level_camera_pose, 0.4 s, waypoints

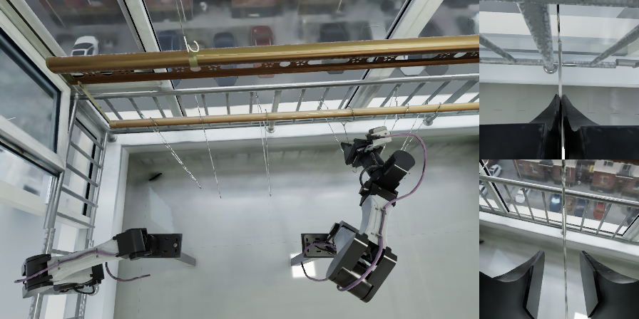R 350 869 424, -31 20 93, 95 2 31, 41. L -717 1317 12, -81 59 -7, -10 -2 100, 2. Camera 1031, -1 92 39, 100 1 0
R588717356469520593595502531041 L321829253419559493490498600002

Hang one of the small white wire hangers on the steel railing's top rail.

R588717356469520593595502531042 L323830253416555495493498600000
